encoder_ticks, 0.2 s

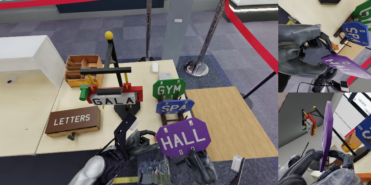R joints 17 -2 5 -86 -38 10 -19, 314 -218 144, 57 70 42, 75 -24 -61, 8, tips 71 117 114, 58 128 125, 38 110 68, 21 117 74, -1 120 70. L joints -20 -6 -47 -71 28 7 17, 348 -88 159, -11 -99 4, -74 11 67, 45, tips 55 -91 137, 44 -152 138, 17 -115 74, -1 -124 83, -22 -128 77. Camera 227 -36 638, 58 0 -82, -4 -100 -3
2242,2027,2108,1074,1619,2158,1827,8,71,117,114,58,128,125,38,110,68,21,117,74,-1,120,70,1821,1976,1518,1237,2370,2122,2238,45,55,-91,137,44,-152,138,17,-115,74,-1,-124,83,-22,-128,77

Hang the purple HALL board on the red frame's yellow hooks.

2242,2027,2108,1074,1619,2158,1827,0,71,117,115,58,128,125,38,110,68,21,117,74,-1,120,70,1797,1982,1477,1249,2406,2147,2219,43,55,-90,137,44,-151,138,17,-115,74,-1,-124,83,-22,-128,77
